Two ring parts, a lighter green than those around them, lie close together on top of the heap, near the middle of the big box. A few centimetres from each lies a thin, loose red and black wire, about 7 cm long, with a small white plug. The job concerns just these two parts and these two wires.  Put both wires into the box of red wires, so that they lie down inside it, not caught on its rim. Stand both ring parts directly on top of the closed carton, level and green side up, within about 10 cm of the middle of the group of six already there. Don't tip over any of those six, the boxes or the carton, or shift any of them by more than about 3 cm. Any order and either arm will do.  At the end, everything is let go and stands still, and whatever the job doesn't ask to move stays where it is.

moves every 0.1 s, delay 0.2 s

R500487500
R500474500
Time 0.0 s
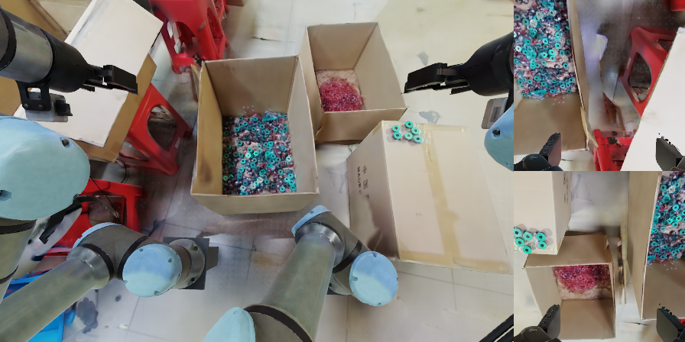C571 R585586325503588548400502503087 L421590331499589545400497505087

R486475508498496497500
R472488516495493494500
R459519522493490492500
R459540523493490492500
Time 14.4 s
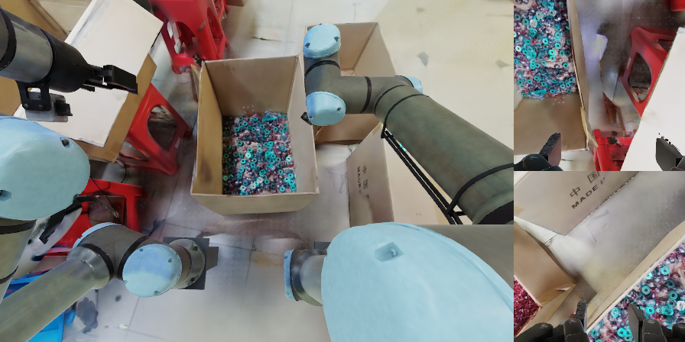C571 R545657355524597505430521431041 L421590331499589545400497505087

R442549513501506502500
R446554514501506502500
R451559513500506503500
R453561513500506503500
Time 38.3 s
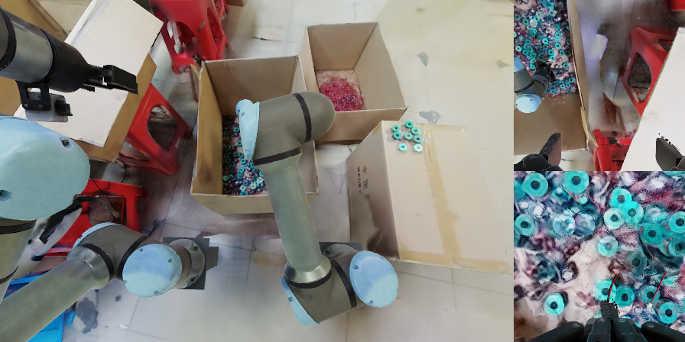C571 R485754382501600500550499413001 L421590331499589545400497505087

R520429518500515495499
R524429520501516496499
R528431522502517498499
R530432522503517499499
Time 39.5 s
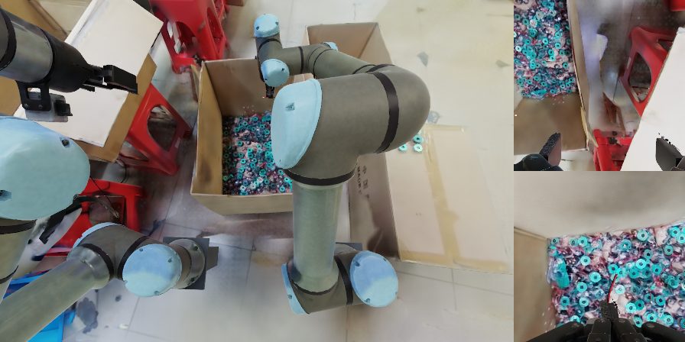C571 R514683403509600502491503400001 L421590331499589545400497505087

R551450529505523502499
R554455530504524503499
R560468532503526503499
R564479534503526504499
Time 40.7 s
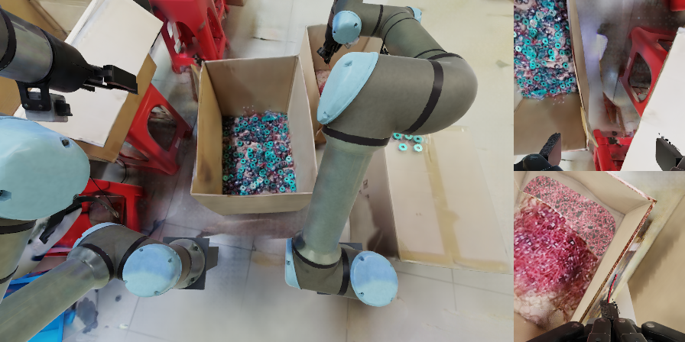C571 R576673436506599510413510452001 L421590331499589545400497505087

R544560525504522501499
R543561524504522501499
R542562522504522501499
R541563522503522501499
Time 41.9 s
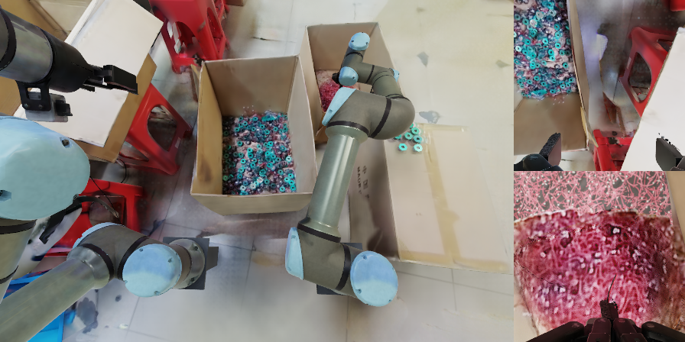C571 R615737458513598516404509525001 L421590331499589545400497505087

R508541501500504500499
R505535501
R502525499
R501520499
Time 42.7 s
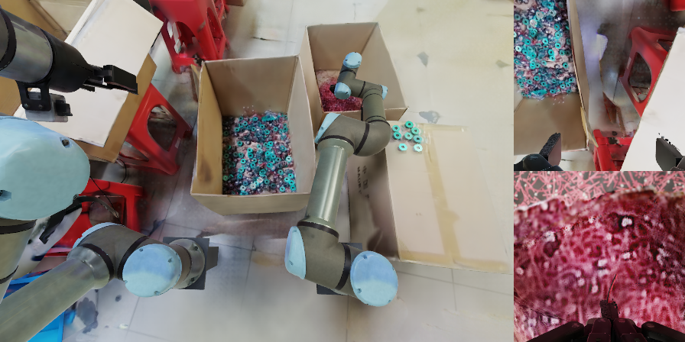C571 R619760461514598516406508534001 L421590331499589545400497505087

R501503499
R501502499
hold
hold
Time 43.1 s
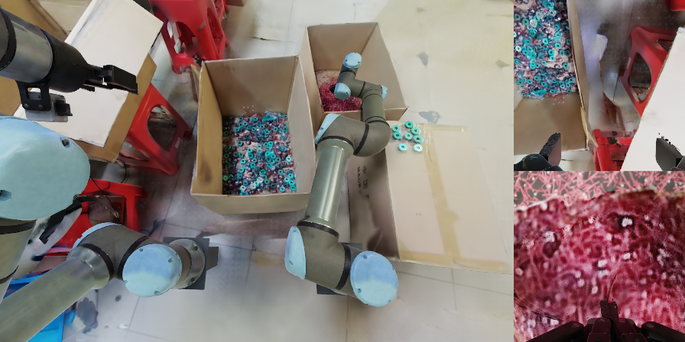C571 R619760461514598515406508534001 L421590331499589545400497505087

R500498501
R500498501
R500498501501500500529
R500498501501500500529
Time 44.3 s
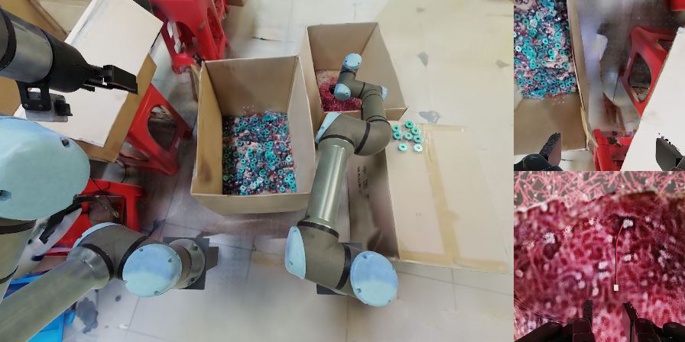C571 R620760460514598516406508534030 L421590331499589545400497505087

hold
hold
hold
hold
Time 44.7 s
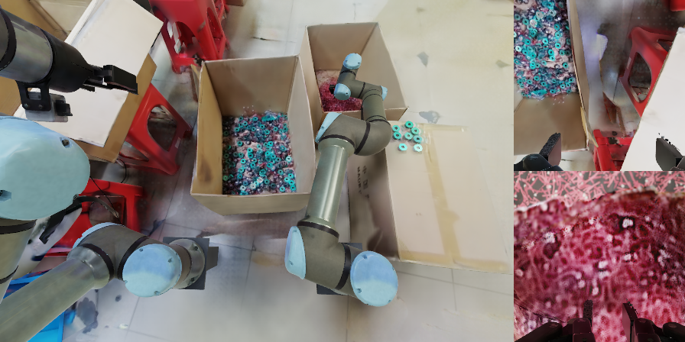C571 R620760460514598516406508534030 L421590331499589545400497505087

hold
hold
R500487500
R500473500
R493451494499496501500
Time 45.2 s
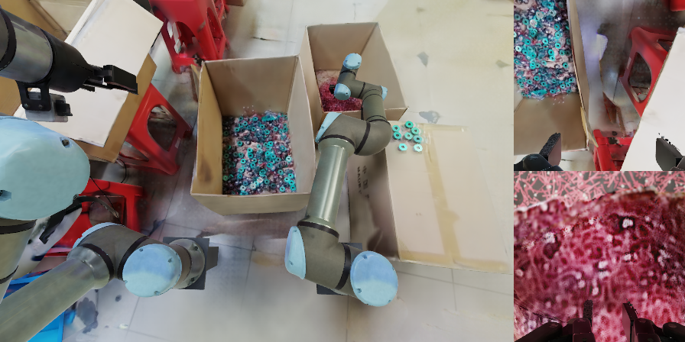C571 R620760460514598516406508534030 L421590331499589545400497505087

R486441489498492501500
R477432482498487501500
R473431481498485501500
R469431477498484501500
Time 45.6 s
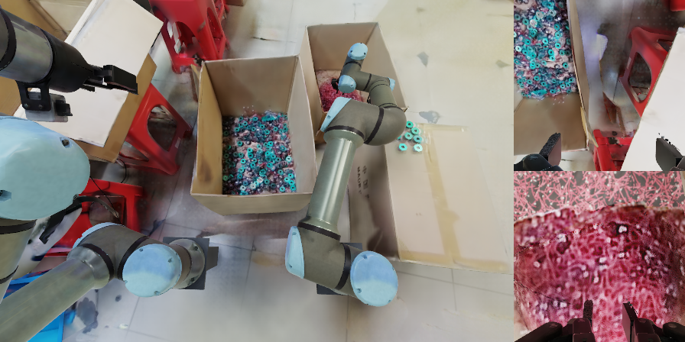C571 R617743458513598515404508528030 L421590331499589545400497505087

R469431477497483501500
R466434475497483500500
R465435475497482500500
R462437474497482500500
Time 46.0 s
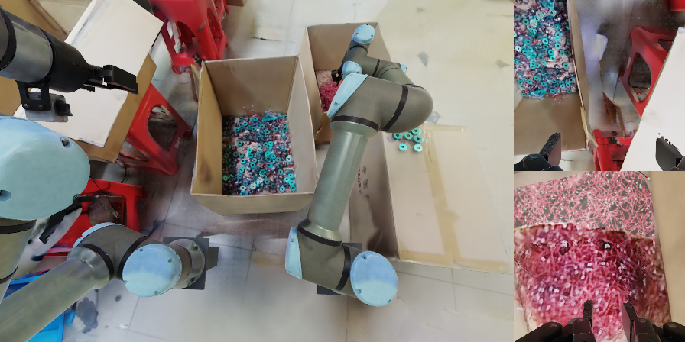C571 R607719449508599514401507509030 L421590331499589545400497505087

R461437474497482500500
R459439473497482499500
R458440473497482498500
R456441472497481498500
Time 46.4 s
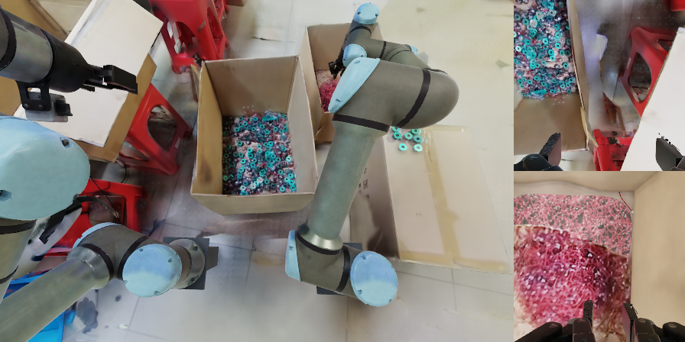C571 R593696440506599512401507486030 L421590331499589545400497505087

R455442471497481498500
R452446469497481498500
R451449469497481498500
R446455467497480497500
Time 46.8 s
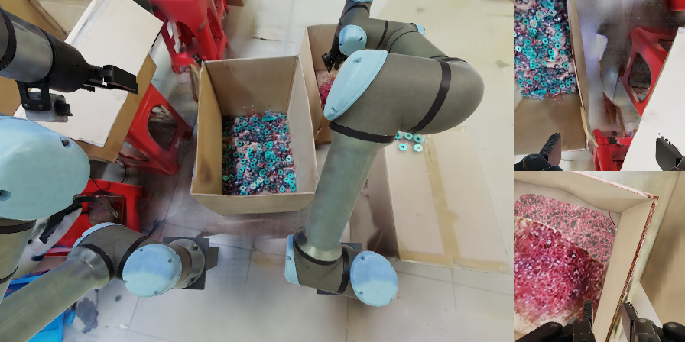C571 R578675430505599510407508463030 L421590331499589545400497505087

R443460466498479497500
R437474464498478496500
R435485463498478495500
R435505462498478495500
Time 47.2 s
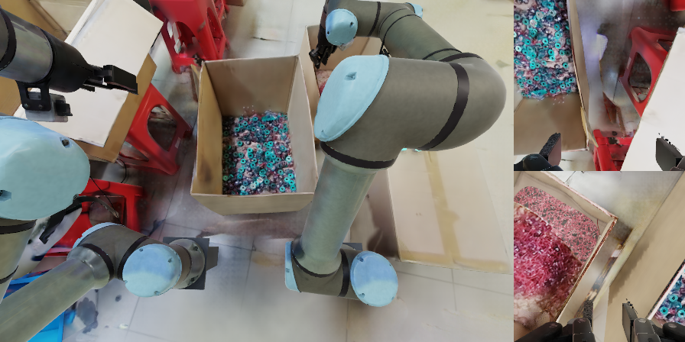C571 R559659418506599508420510441030 L421590331499589545400497505087

R436517463498478495500
R442534464497479496500
R446542466497480495500
R454552467497482496500
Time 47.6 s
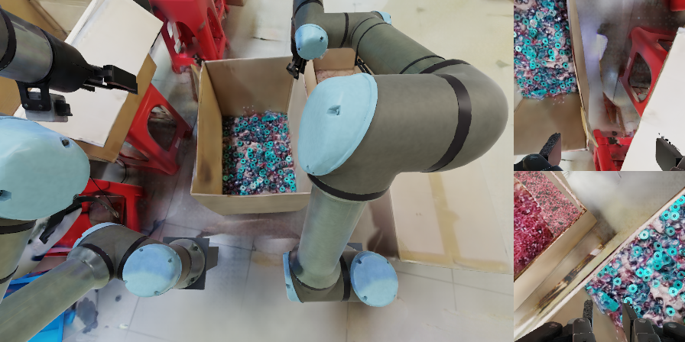C571 R533662403510599508442512419030 L421590331499589545400497505087

R456558468497483497500
R461563469496484497500
R462564470496484497500
R465566471496484497500
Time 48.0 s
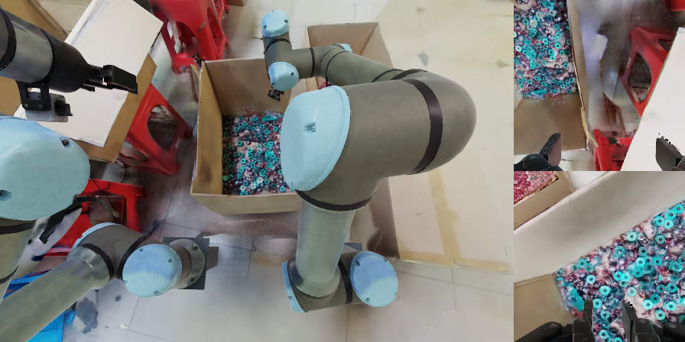C571 R519678393513599507459512410030 L421590331499589545400497505087

R466566472496485498500
R468568472496485498500
R469568472496485498500
R470570472496485498500
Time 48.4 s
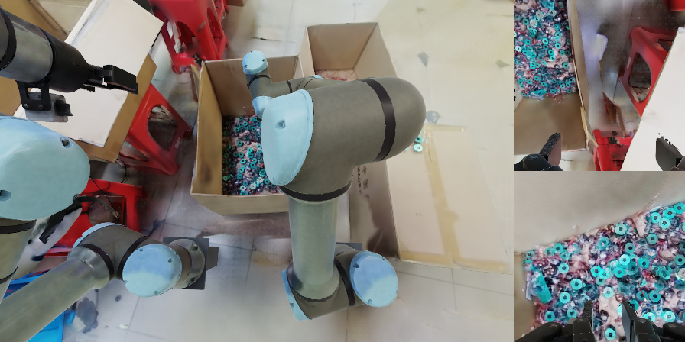C571 R506701384514599505477508403030 L421590331499589545400497505087

R471570473496486498500
R473571474496486499500
R475571474497486499500
R479571476497487500500
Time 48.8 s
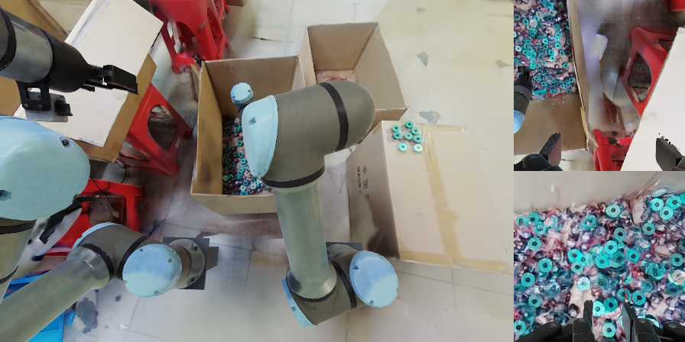C571 R496725374516599504495504400030 L421590331499589545400497505087

R481571478497488499500
R489561485498492500500
R495552490499494500500
R502537496
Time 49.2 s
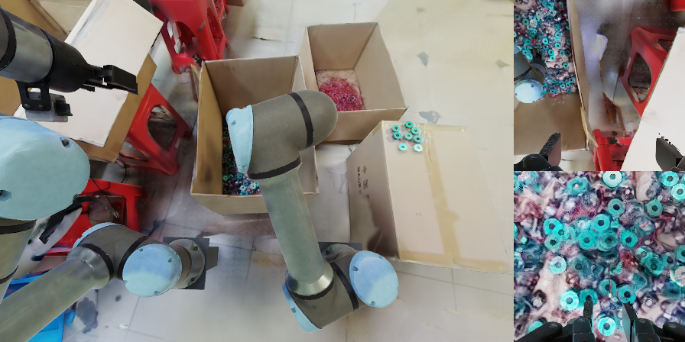C571 R488750366516599502511501401030 L421590331499589545400497505087

R505530499
R504516500
R502508500
hold
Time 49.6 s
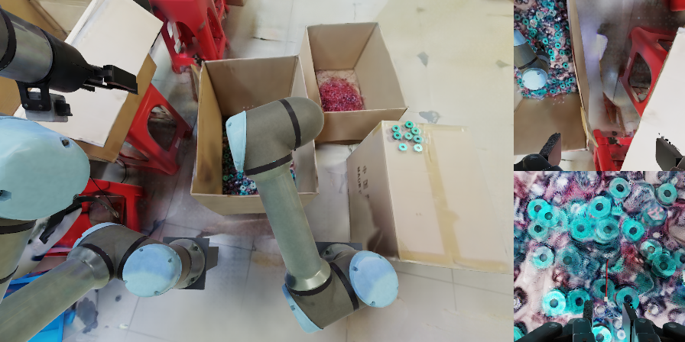C571 R489763365515599503515501401030 L421590331499589545400497505087

hold
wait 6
R509506501500500500486
R518511502500500500486
R525520503500501500480
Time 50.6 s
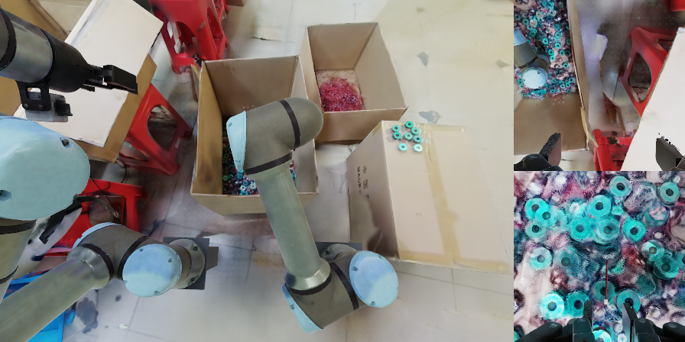C571 R489764365515599503515500401030 L421590331499589545400497505087

R525525502500501500493
R518525501500501500494
R511520502
R504513502
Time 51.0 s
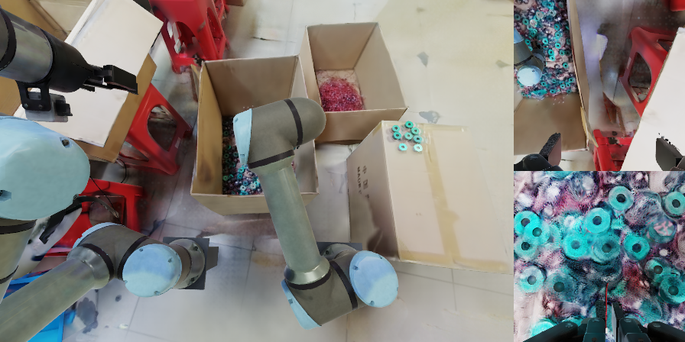C571 R496771365515599502514500401009 L421590331499589545400497505087

R503509501
R502504501
R501503501
hold
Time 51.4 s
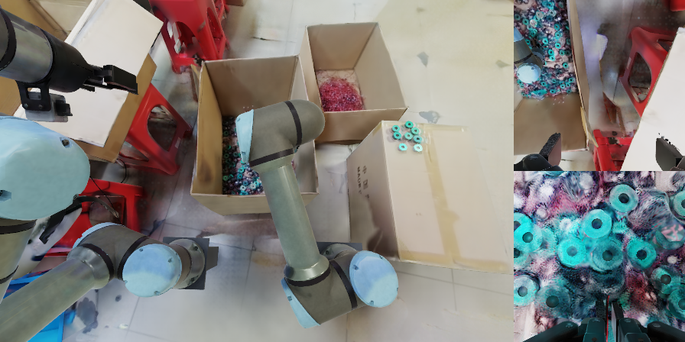C571 R498776365515599502514500401009 L421590331499589545400497505087

hold
hold
hold
hold
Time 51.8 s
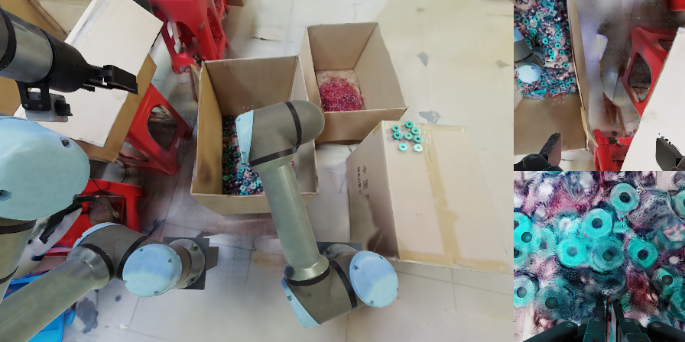C571 R498777366515599503514500401009 L421590331499589545400497505087

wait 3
R500500500500500500491
R500500500500499500491
R500500500500499500491
hold
R499494499
R497486499
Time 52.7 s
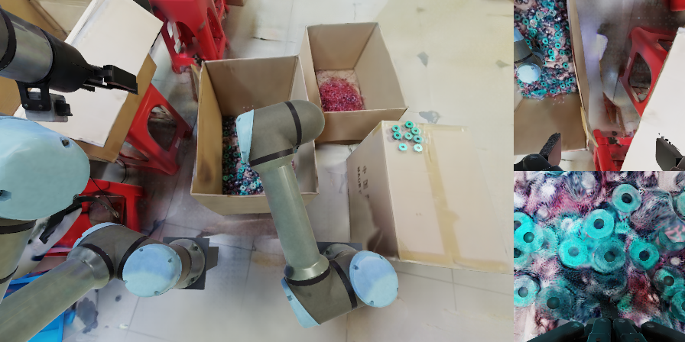C571 R498776366515599503515501401001 L421590331499589545400497505087

R494473499
R491466499
R493475499
R496488500
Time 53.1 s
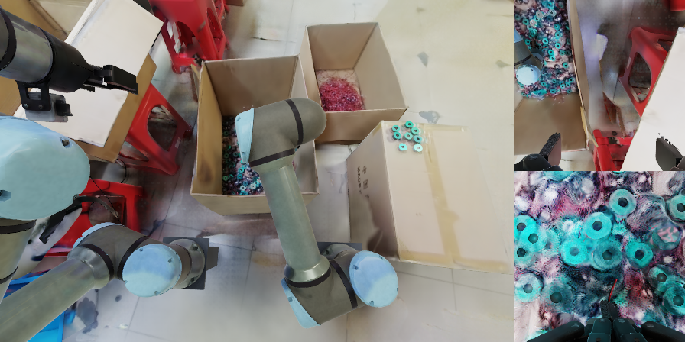C571 R497769365515599502514500401000 L421590331499589545400497505087

hold
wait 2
R499486500
R500473500
R501452504500503498499
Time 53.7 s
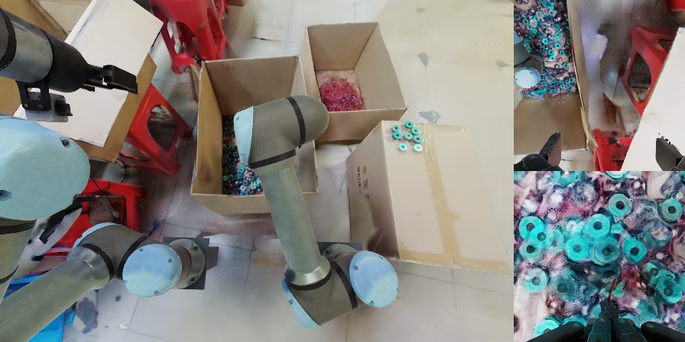C571 R496766365515599503514500401000 L421590331499589545400497505087

R502441508500505496499
R506430514501509495499
R509428516502510496499
R514428520503512497499
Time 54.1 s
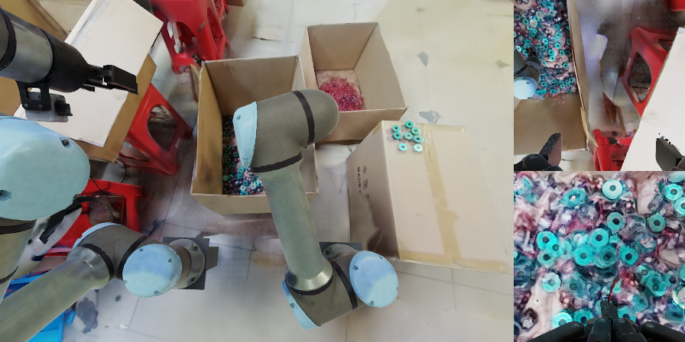C571 R497749367518598502510500401000 L421590331499589545400497505087

R517429523503513498499
R521430525504514499499
R522430526505515499499
R525431527505515500499
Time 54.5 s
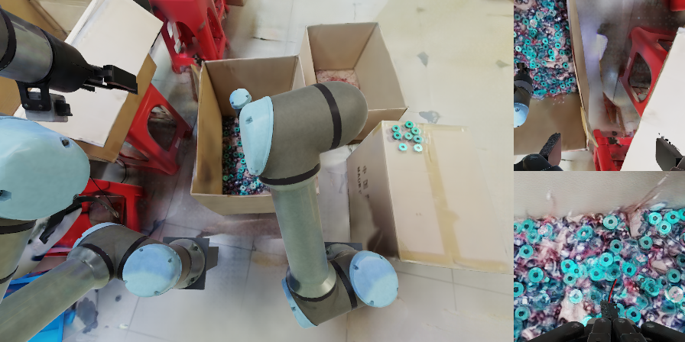C571 R501724374522598502496503400000 L421590331499589545400497505087

R526432528505515500499
R530433529505515502499
R530434529505516502499
R533436530505517502499
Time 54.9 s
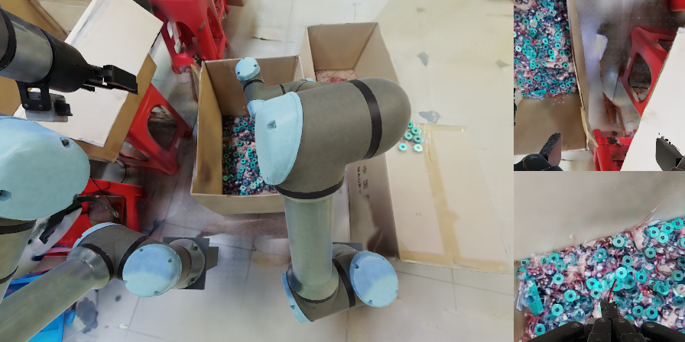C571 R511696384523597504475509404000 L421590331499589545400497505087

R533437530505517502500
R538441531505517503500
R541443533505518503500
R547451535505520504500
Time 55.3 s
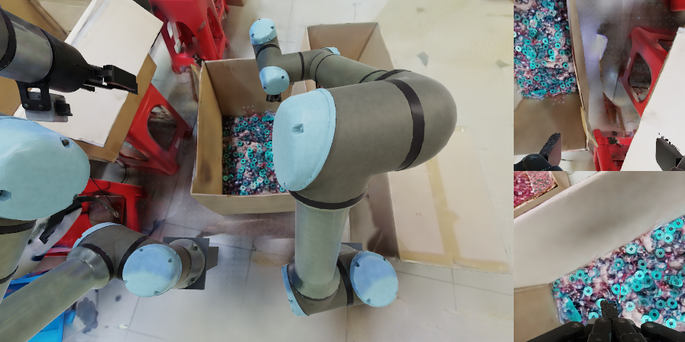C571 R522676394521598505458514410000 L421590331499589545400497505087

R551456536505521504500
R559471538505522505500
R562481539504523505500
R564503539504523505500
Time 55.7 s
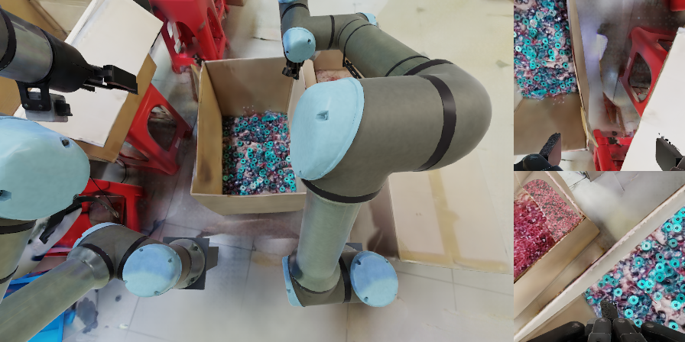C571 R541657408518598507434517427000 L421590331499589545400497505087

R563515538504523505500
R560532536504523504500
R557539536504523504500
R551549534504522503500
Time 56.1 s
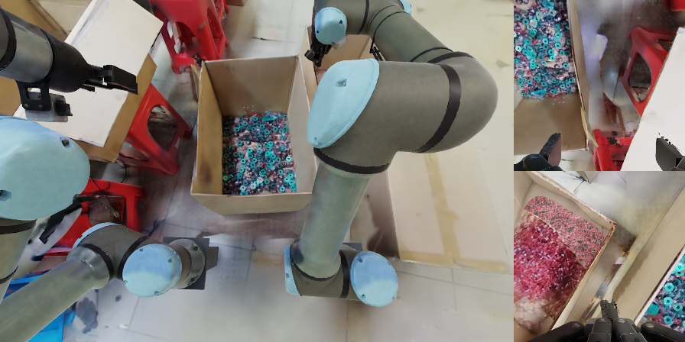C571 R561659420514599507417516446000 L421590331499589545400497505087

R549552532504521503500
R545556530504520503500
R544557530504519503500
R542560529504519503500
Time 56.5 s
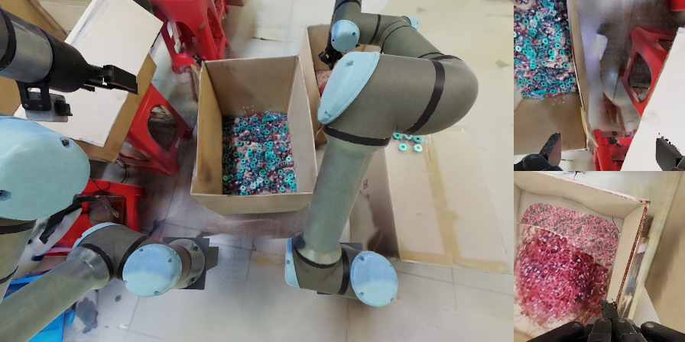C571 R579675432512599509405514471000 L421590331499589545400497505087

R542561529504519502500
R540563527504519502500
R539563527504519502500
R537565526504518502500
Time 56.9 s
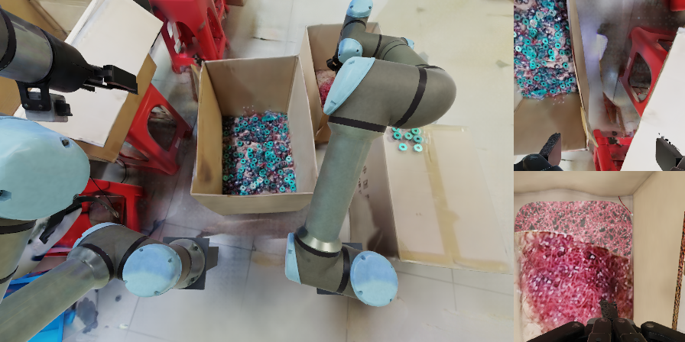C571 R594696442512599511401512495000 L421590331499589545400497505087

R536566526504518502500
R533568524504517502500
R532569522504516502500
R528569519503514501500
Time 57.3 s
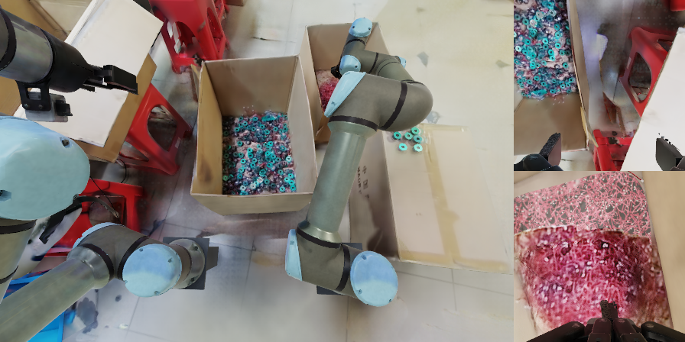C571 R607719452512598513402510518000 L421590331499589545400497505087

R525569517503513501500
R518561512502510501500
R514555508501507501500
R507542503500503501500
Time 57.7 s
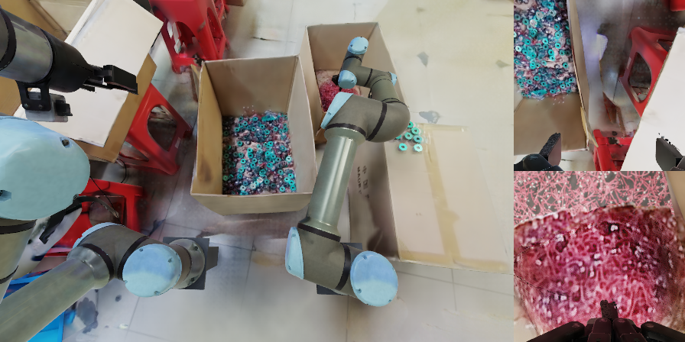C571 R616742459513598516407507535000 L421590331499589545400497505087

R504536500
R502525498
R501520499
R501511499
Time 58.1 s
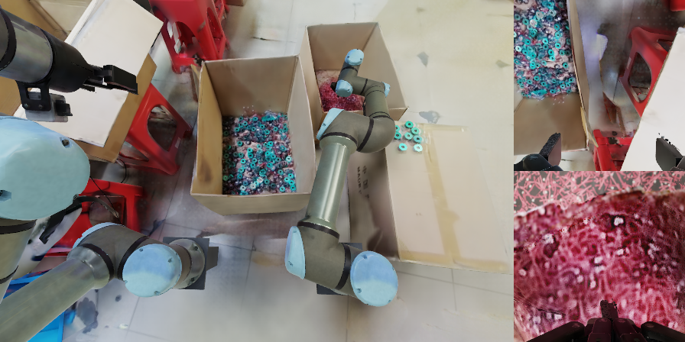C571 R619758461513598516408506539000 L421590331499589545400497505087

R501507498
R501503499
R501502499
hold
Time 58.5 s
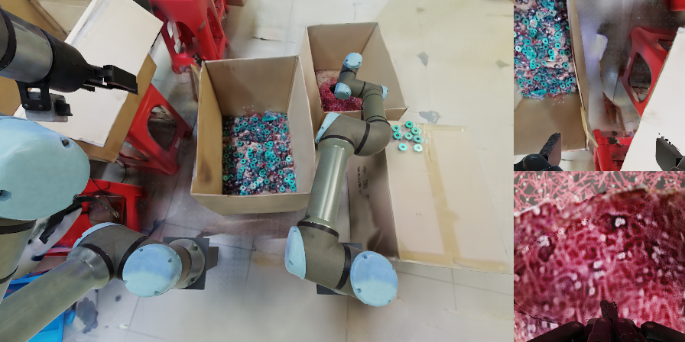C571 R619760461513598516408506539000 L421590331499589545400497505087

R501503498
hold
hold
hold
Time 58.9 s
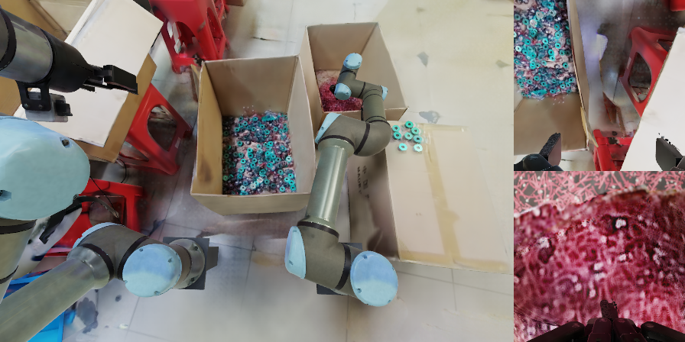C571 R619760460513598516408506539000 L421590331499589545400497505087

hold
R500487500
R499473500
R494451498500498500500
R489438496499495499500
R480430492498490499500
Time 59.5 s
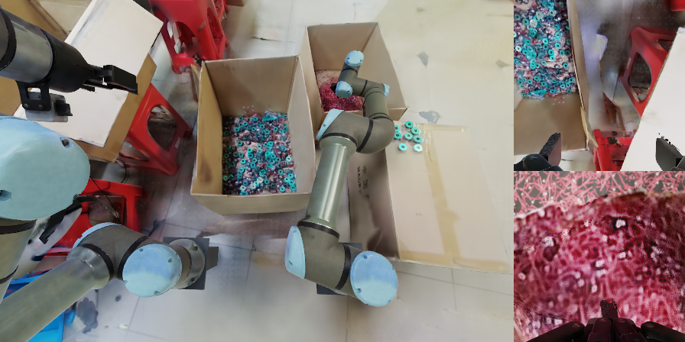C571 R619755460513598515408506539000 L421590331499589545400497505087

R475428490498487499500
R470430487498485499500
R468430487498485499500
R464432486497483499500
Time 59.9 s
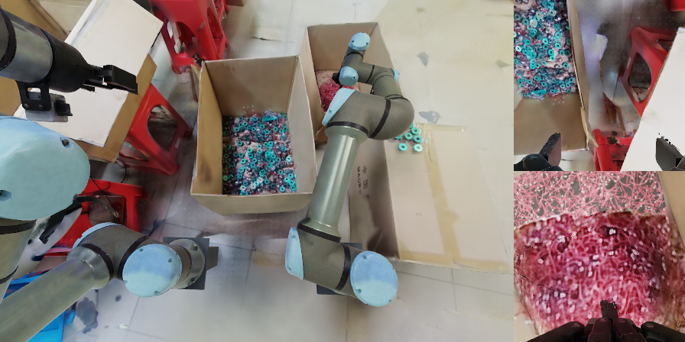C571 R613731457512598515404508528000 L421590331499589545400497505087

R463433484497483499500
R460434483497482498514
R460435483497482498505
R458437482496481498508
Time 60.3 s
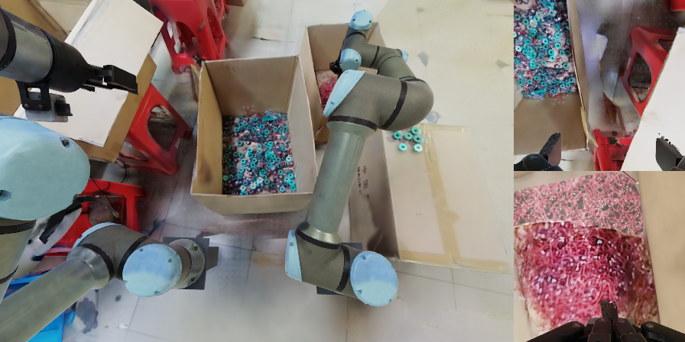C571 R600707451510599513401509507000 L421590331499589545400497505087

R457438482496481498500
R454440480497480498506
R453441480497480497500
R451444479497479497506
